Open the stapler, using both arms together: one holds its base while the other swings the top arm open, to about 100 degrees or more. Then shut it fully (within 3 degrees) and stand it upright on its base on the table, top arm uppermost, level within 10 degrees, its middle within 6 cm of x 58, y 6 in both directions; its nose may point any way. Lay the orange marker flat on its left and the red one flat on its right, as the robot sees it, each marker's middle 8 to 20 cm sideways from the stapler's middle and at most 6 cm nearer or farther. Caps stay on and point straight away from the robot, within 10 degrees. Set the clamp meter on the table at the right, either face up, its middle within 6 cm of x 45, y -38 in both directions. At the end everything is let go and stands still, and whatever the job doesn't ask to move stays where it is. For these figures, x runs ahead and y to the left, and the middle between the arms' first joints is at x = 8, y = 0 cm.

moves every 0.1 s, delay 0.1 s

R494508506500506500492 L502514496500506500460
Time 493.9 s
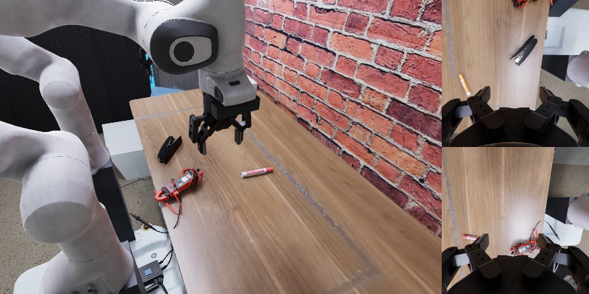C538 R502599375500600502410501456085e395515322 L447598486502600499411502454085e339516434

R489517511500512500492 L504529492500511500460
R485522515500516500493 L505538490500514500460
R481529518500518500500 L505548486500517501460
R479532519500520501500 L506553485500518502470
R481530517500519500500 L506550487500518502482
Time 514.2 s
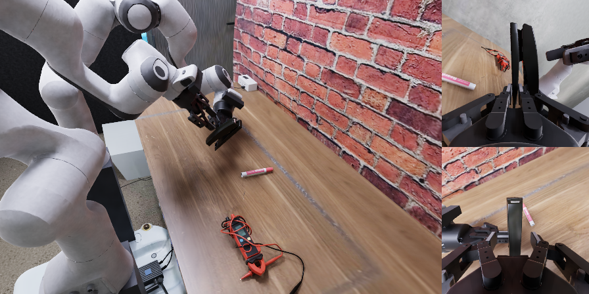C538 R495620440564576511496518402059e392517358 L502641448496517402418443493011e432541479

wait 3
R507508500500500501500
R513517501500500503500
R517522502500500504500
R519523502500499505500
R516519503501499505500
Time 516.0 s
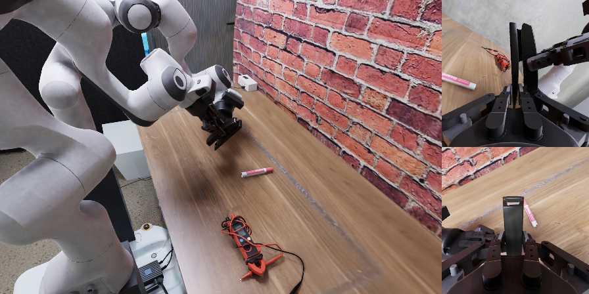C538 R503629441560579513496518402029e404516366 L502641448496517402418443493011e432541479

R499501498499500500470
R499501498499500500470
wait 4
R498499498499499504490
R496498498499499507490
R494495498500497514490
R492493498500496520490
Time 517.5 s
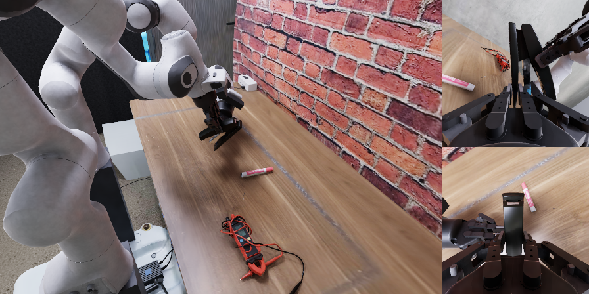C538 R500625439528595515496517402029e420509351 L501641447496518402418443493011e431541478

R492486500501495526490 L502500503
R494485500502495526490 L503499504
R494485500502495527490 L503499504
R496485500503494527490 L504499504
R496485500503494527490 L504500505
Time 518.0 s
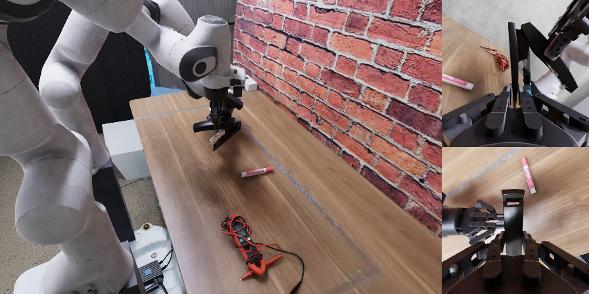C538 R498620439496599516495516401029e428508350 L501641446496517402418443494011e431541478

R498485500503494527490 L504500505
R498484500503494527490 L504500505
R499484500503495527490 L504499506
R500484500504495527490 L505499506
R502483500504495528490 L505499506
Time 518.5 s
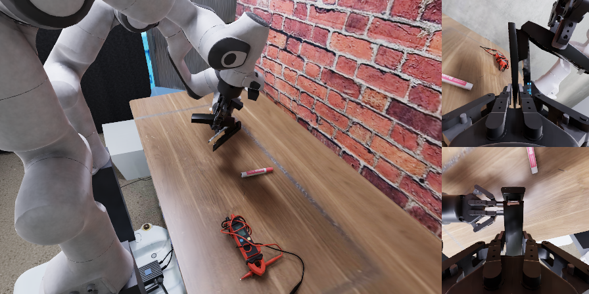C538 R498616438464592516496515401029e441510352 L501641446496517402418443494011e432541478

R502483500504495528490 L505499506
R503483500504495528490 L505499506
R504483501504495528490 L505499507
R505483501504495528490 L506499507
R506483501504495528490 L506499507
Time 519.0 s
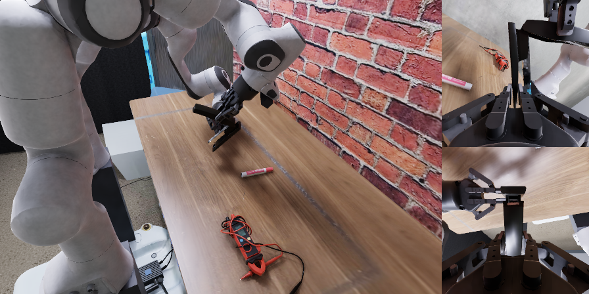C538 R500611436436575514496515401029e458517355 L500641446495517402418443494011e432541478

R507483501504495528490 L506499508
R508484501504495529490 L506498508
R509484501504495529490 L506498508
R510484501504495529490 L506498508
R507486503503497521490 L506498507
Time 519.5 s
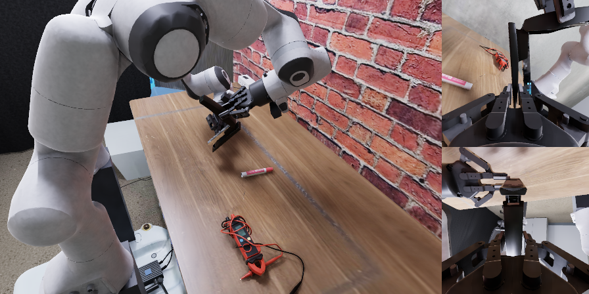C538 R503608435414550511496516401029e476528358 L500641446495517402418443494011e432541478

R507486503502497519490 L506497507
R506485504501497518490 L506496507
R505484504501498517490 L506495507
R506484504501498518490 L506495507
R507484504501497520490 L506495507
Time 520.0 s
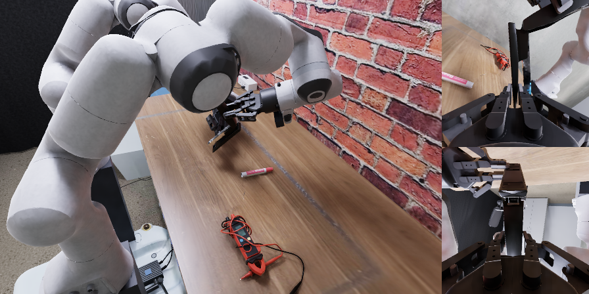C538 R506607435405531508497517402029e487541360 L501642446496518402418443493011e432541478

R508484504501497519490 L506495507
R506486504501498515490 L506495507
R503487504501499510490 L506495507
R501487504501500505490 L506495506
R500488503 L506495505
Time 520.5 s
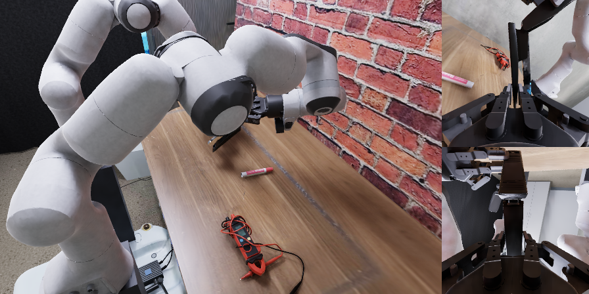C538 R508606435401516506496518402029e494550361 L501642447496518402418443493011e432541478

R498488502 L505495503
R497488502 L503496502
R497489502 L502496502
R497489502 L502496502
R497489501 L502497502
R494490502499501498490 L499495502498500504490
R492491502499502493490 L496494501499499507490
R488493502498503486490 L492491501499498513490
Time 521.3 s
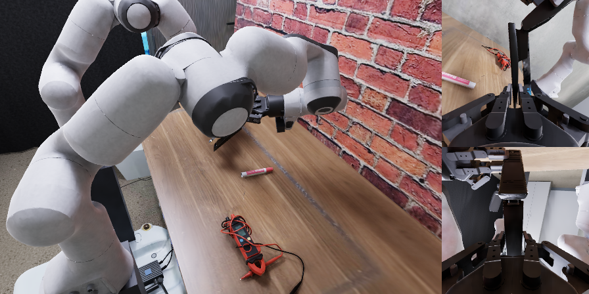C538 R509606436402517507496518402029e493548361 L501641448496518402418443492011e431541478

R484495502498504479490 L488489500499497518490
R480497500498504473490 L484486498500497520490
R477498497499504471490 L481484496500497521490
R475499496499503470490 L479483494501496522490
R475501494499503470490 L478482492501496522490
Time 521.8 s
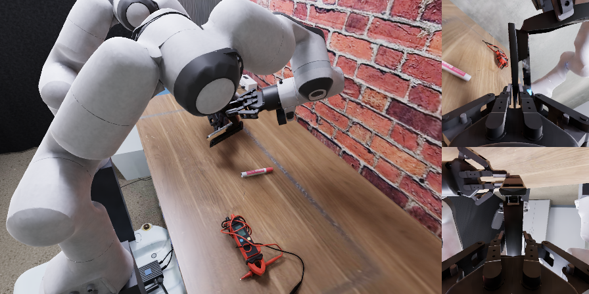C538 R507608439410542512494516401029e483536359 L499639449496517402432427490011e430539478

R475503494500503470490 L478482492501496522490
R476505494500503470490 L479483491502496522490
R477506493500503471490 L480483491502496522490
R478507493499502471490 L480482490502496523490
R479508493499502471490 L481482489501497523490
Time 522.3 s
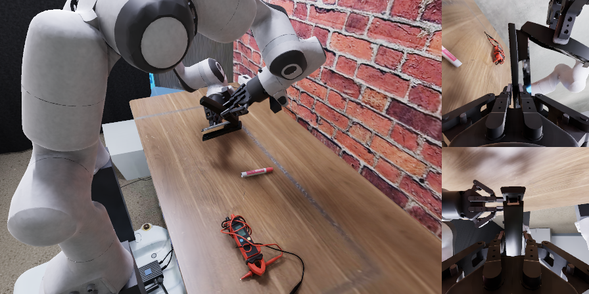C538 R503610440428568516494517402029e467521356 L494634449496517401450414487011e426534477

R480509493499502471490 L482481489501497522490
R482510492499502471490 L483481488501497522490
R482510492499503470490 L484480488502497522490
R484509491498503473490 L486481487502498520490
R485507491498502475490 L487482487501498518490
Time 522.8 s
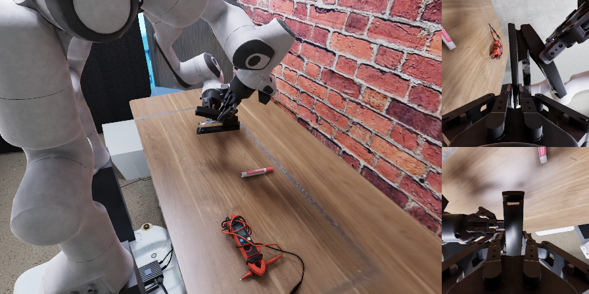C538 R501616441458589519494518402029e448512354 L491628448497517401477404484011e422529475

R486505490498501481490 L488485487501499515490
R487504490498501485490 L490488488501499512490
R489502490499500490490 L492492490501499509490
R490500491499499493490 L493495491501500506490
R491499491499498496530 L494496492501500504490
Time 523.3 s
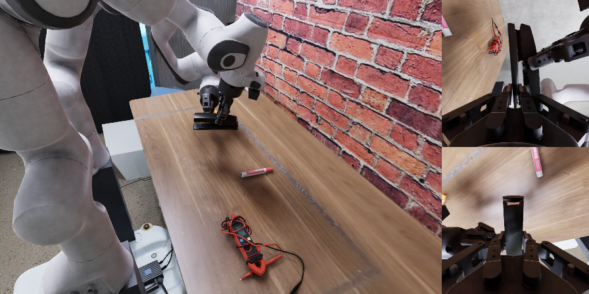C538 R500617441474595519494518402029e438510352 L489624447497516401488402484011e419527473

R491499492499498496530 L495497492501500503490
R491499492499498497530 L495497493501500503490
R492497494499499497522 L495497492501500503490
R494494496500499496510 L495498491501500504490
R495492498501499496500 L494499490500501504490
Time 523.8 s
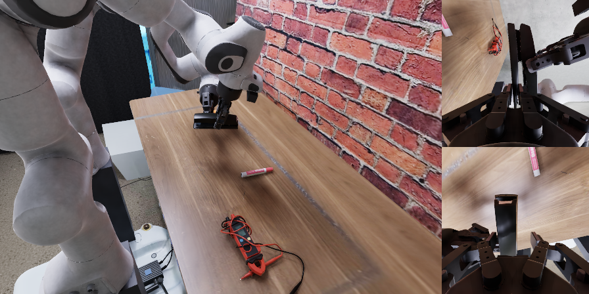C538 R499619439473595517495517402059e438509352 L489624448497517402488402483011e419526473

R495491498501499496500 L494500489500501504490
R495491498501499496500 L494500489500501503490
R495491498501499496500 L494500489500501503490
R495491498501499496500 L494500489500501503490
R495492498501499496500 L494500489500501503490
R496492498501499496500 L494500489500501503490
R499499500500500491500 L494500490500501503490
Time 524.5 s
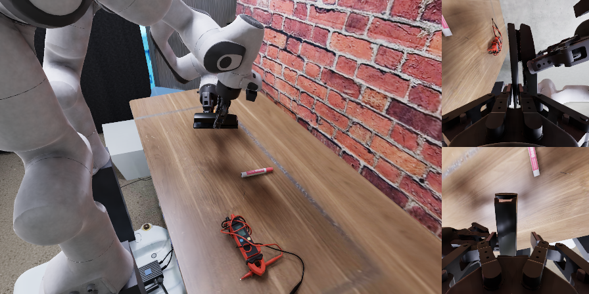C538 R498618439475595517496517401059e436509351 L489624447497517401488402484011e419526473

R502506501500502486500 L495500492
R502507501500502487500 L497499495
R500509500500503487500 L498499498
R501507499500503487500
R504507500500504486500
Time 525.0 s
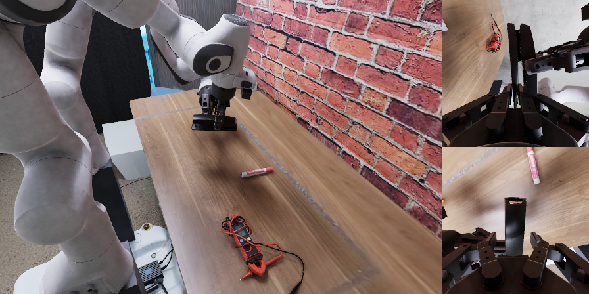C538 R499621440489598518497517402059e432509350 L488624445495516401490402484011e419526472

R502504499499503490500
R502504500499503490500
R503504500500503489500
R504504501500504489500
R501503500500503492500
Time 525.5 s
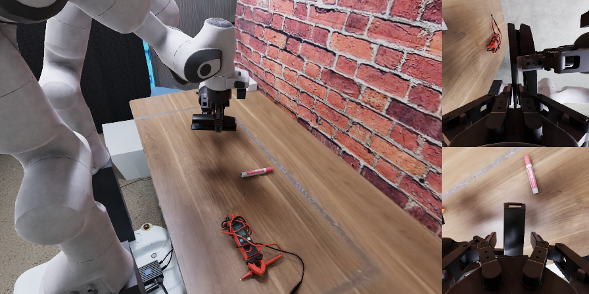C538 R500623440502599517497517401059e429508350 L487623445496516401490402484011e419526472

R500501499500503495500
R501498499501502497500
R502497499501502498500 L502502500
R502497500 L502502500
R502497500 L501501501
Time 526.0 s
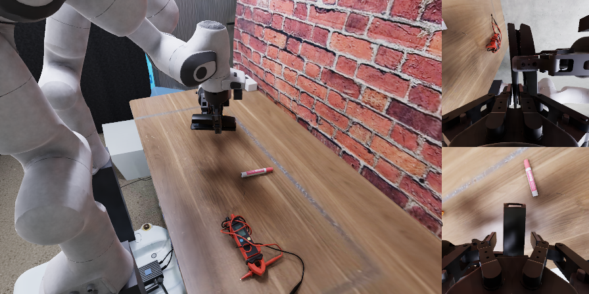C538 R499624440505599517497517401059e428508350 L487623445496517402490402484011e418526472

R502498500
R502498500
R502498500
R502498500
R502498500
R501498499
R501498499
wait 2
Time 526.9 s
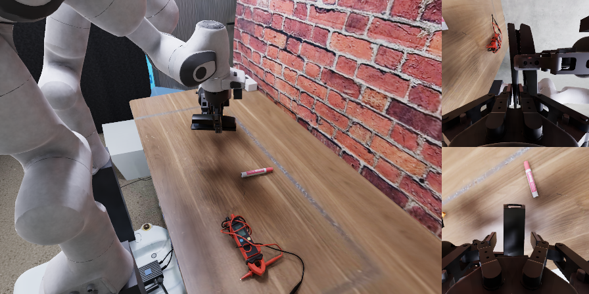C538 R500624440506598517496517402059e428508350 L487623445496517402490402484011e418526472

hold
hold
hold
R500500499500500499460
R500500499500500499460
R500500499500500500460
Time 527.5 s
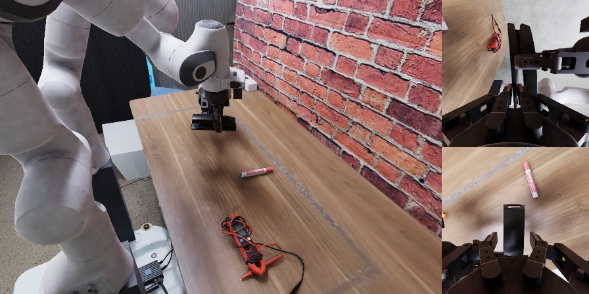C538 R500623440506598517496518402042e427508350 L487623445496517402490402484011e418526472

R500500500500500500460
R499500500500500500464
R499500500500500500464
R499500500500500500464
hold
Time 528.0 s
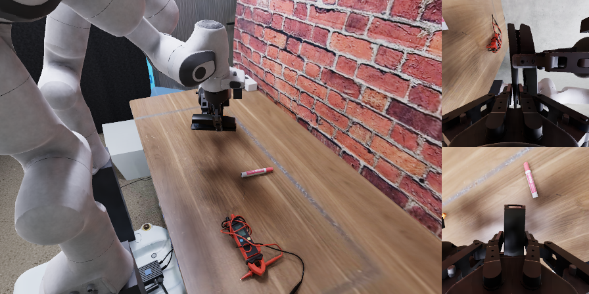C538 R500623440507598518496518402035e427508350 L487624445496517402490402483011e418526472

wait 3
L501500501500500500514
L501500502500500500506
L501498511500500500506
L502497520
R501498501 L502495534504501499500
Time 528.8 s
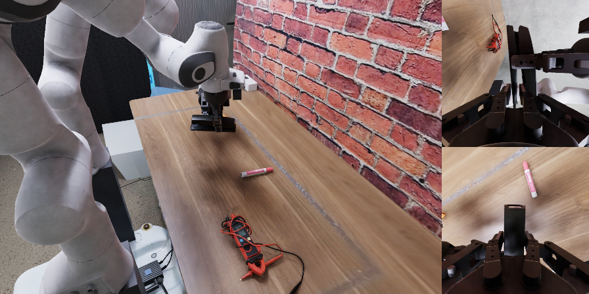C538 R500624439507598517496517402035e427508350 L488623446496517402490402483017e418525472

R501498502 L501494544509503498500
R501498502 L500494552513505498500
R501498502 L499495540511505499500
R501498502 L499497539513506498530
R501498502 L499501540516507498530
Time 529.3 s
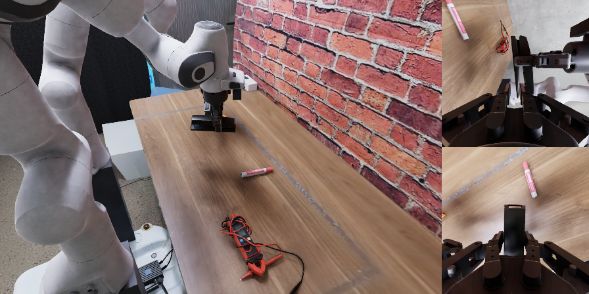C538 R500624439507598517496517402035e427508350 L489620462497529404486405472019e416525474

R501498502 L498504535516507498527
R503505507499497500490 L501509539520507497515
R506512513498494500490 L501512541523507496500
R509522521496490501490 L502516542525508495500
R512531529496487502490 L502517541526509494500
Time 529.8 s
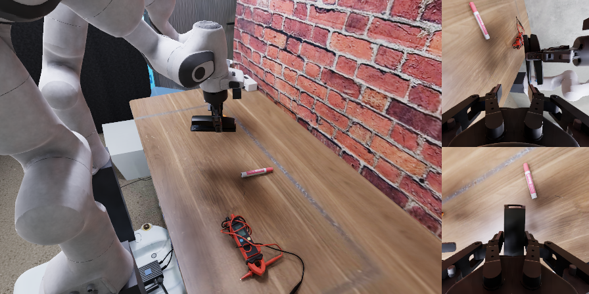C538 R500625439509599515501515401035e430509351 L490622476493550414480415452047e414523473

R516539537496485504490 L502517537526509494500
R519544542496484505490 L502518534525510494500
R518539538497488506490 L500515526520509495500
R518540540497488506490 L499515525519509495500
R518541539496486505490 L498517527519510495500
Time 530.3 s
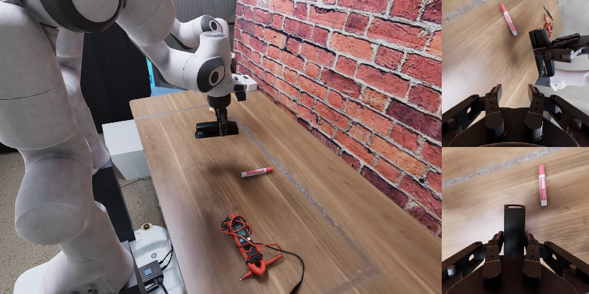C538 R503636449506599509520508402035e446513358 L492626488492573432472432432047e412521471

R517537536495487504490 L497517526518510495500
R517541534494487504490 L497519528518510494500
R518544532494487504490 L497520531519511494500
R517539527495490504490 L495518526517510495500
R515542522495491504490 L496520530518512495500
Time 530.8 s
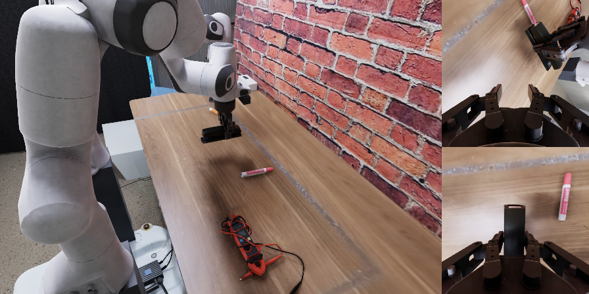C538 R507648459504600505535503406035e461521366 L494631499492586450463451421047e412521469

R515544519495492503490 L496522535520514494500
R513536513496493502490 L496519528516512495500
R511534510497495502490 L496521530515513495500
R510531507497496502490 L497523533516515496500
R510527505498497502490 L497523532515515496500
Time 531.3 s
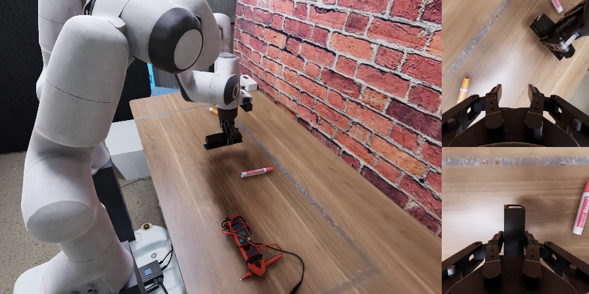C538 R508658464502600502541501409035e469529372 L495637510495595469452470417047e412521469

R509525504498497502490 L499527535514516496500
R509523504499498501490 L501531538513517497500
R508522504 L502534540513517497500
R508521504 L503538542513518498500
R507521504 L504540544514519498500
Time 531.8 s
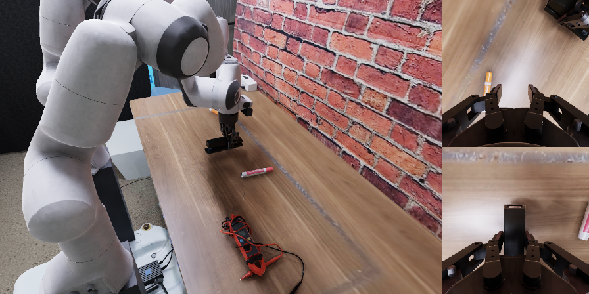C538 R509663464502600501542500409035e471532374 L496644523498599485439487422047e414522470

R508519504 L503536540512517499500
R508520504 L503534538511516499500
R508521504 L504531537510515499500
R508521503 L503524528508512500500
R507520503 L503518519505510501500
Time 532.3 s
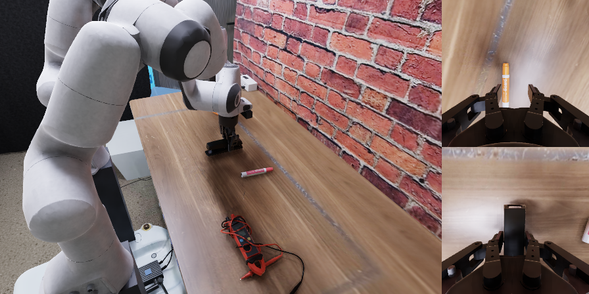C538 R509666464502600501543500410035e472533375 L496653534501600497429499430047e419526472

R507518503 L503513512504508501500
R507516504 L504509509503507501500
R507514504499500501522 L503509509503506502500
R507513504499500501522 L502509508502506502500
R508513503499500501522 L502509507502506502500
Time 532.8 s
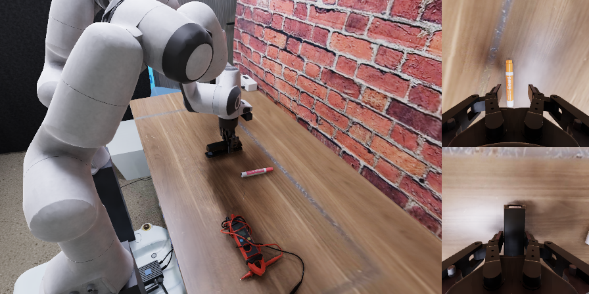C538 R509667464502600501543500410039e473534376 L497654535502600498427500431047e419527473

R507513502499500501515 L502510507502505502500
R506514501 L502510507502505502500
R505515500 L502510507502505502500
R505515500 L502510507502505502500
R505515500 L502510507502505502500
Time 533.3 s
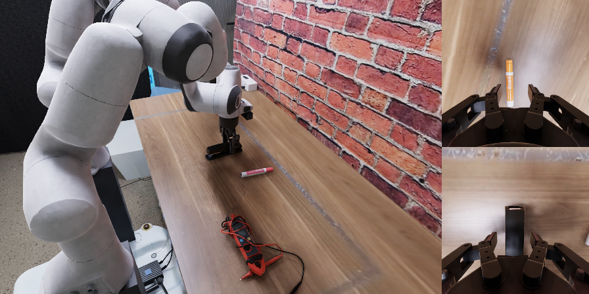C538 R509667464502600502543501410057e474535376 L496654536501600498427500432047e420527473

R505514500 L502509507502505502500
R504511501 L503508506501503501500
R503506501 L502505504
L502502503
R500484500 L501500501
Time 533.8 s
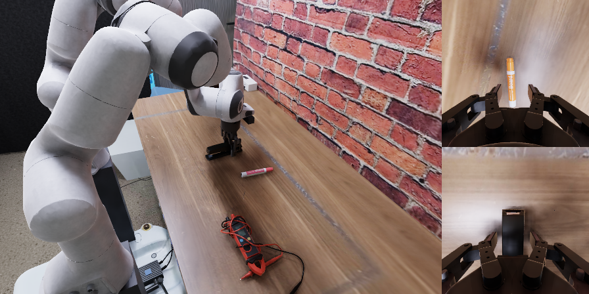C538 R511672465501600501543501410057e475537377 L497656537500600500425499434047e421528474

R499469499 L501500501
R499455497
R499444494
R498442491
R504449478500502502489
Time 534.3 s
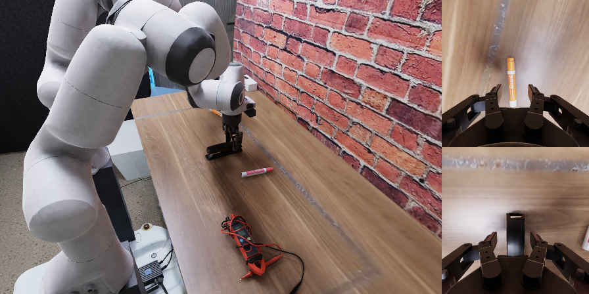C538 R513661467503600500543499410057e474534375 L497656537500600500425500434047e421529474

R509459467500503503489
R511470461500504503491
R512483454500504504500
R512491451500504504500
R511495451500504504500
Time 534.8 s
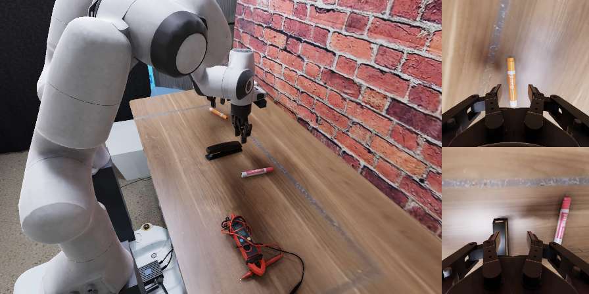C538 R523652457503600500538499407046e471529368 L497656537500600499424500434047e421529474

R511498452500505504500e489484481
R512499454501505503500e489485483
R511500457501505502500
R504497468502503501500
R501497472502503501500
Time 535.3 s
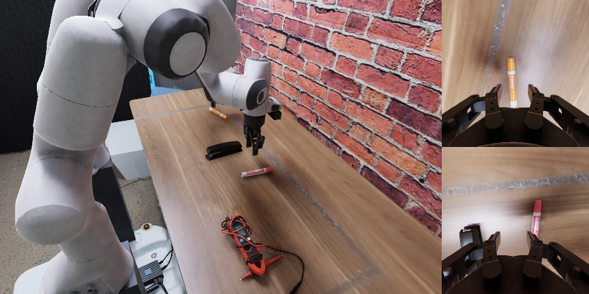C538 R532655443501600498532497405046e473528364 L497656537500600500424500435047e421529474

R499497476503502501500
R499497477503502501500
R499497478502502502500
R497496479502502502500
R496495483502502502500
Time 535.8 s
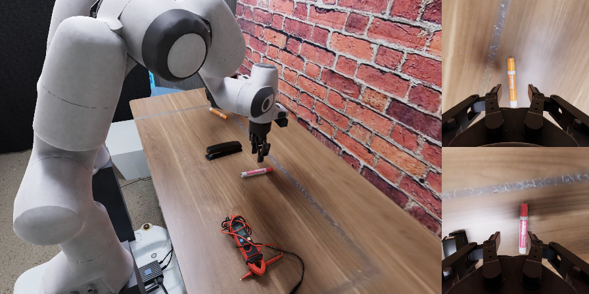C538 R536657437501600498529497404046e474528362 L497656537500600500424500435047e421529474

R495495485503501501500
R494496486503501501500
R494496486503501501500
R494496486502501502500
R493495488
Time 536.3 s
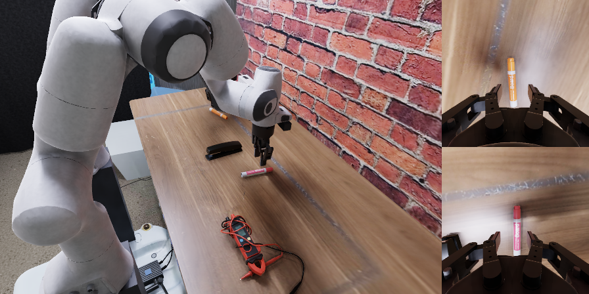C538 R537658434501600498528497404046e474528361 L497656537500600500424500435047e421529474

R492494490503500502500
R491494492503500502500
R490494493503500502500
R490493494
R490493494
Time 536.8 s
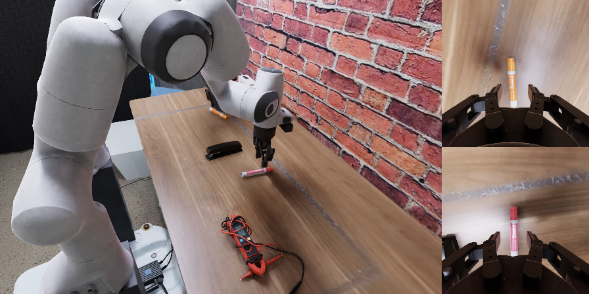C538 R538658433501600498528498404046e474527361 L497656537500600500424500435047e421529474

R490493494
R490493494
R490493494
R490494494
R492494494
R494495497
R495497499
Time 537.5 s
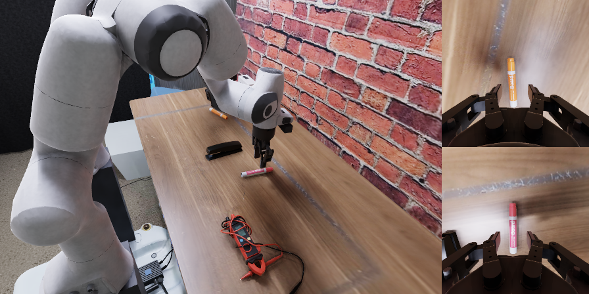C538 R536656431500600500528500404046e473526360 L497656537500600500424500435047e421529474

R496499501
R497500501
R497500502
R498499502
R498499502
R498499502
R498499502
R498499502
R498499501
hold
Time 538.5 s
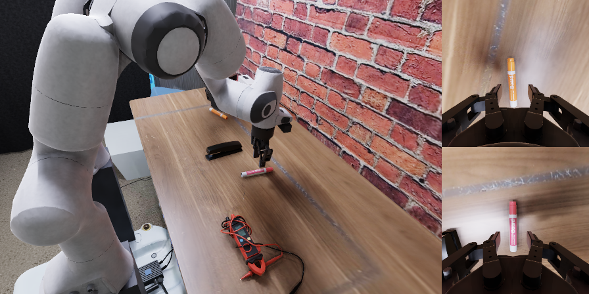C538 R536656431499600500528500404046e472525359 L497656537500600500424500435047e421529474

hold
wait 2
R498511500 L499510504500498500500
R497520500 L499519508500497500500
R496526500 L498525511500495500500
R498529500 L499526511500495500500
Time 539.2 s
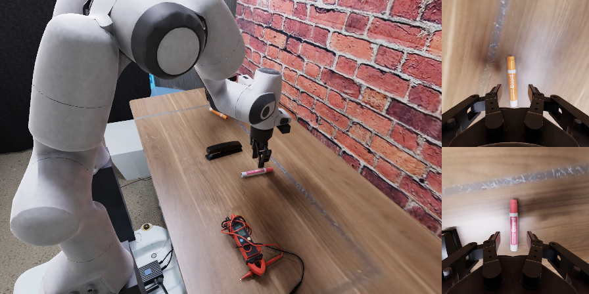C538 R534657431499600501528501404046e472526359 L496658539500600500425500434047e422530475

R502524501 L502519506499495500500
R504523502 L505515502499496499500
R506521503 L506511498499496498500
R506520503498500498500 L506510497499497498500
R507520503498500498500 L505510496498497498500
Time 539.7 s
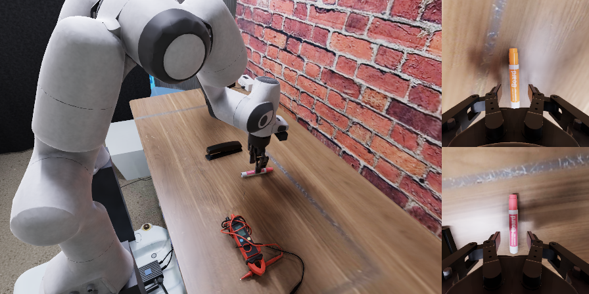C538 R533663431497600502527503404046e474527360 L495665542498600501426500433047e425534477

R507520504497499497500 L505510496498497498500
R507520504497500497500 L505510497498497498500
R507520504497500497500 L504510498498497498500
R507517504498500498500 L504508498498497498500
R508514504498500498500 L504505498499497498500
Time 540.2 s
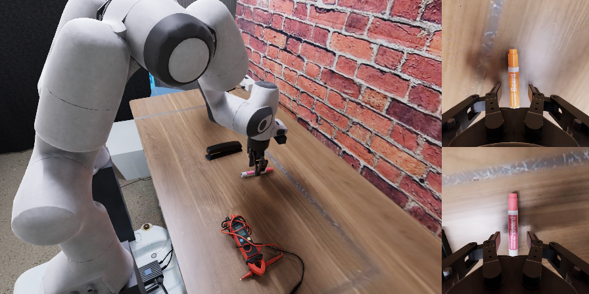C538 R532667430498600502528502404046e476529361 L495669541498600501426499432047e427535478

R509512504498500498500 L505502498499497498500
R509510503498500498500 L505500497499497498500
R509510504498500497500 L505500497498497498500
R509510504498500497500 L504500496498497498500
R509510503498500498500 L504500496498497498500
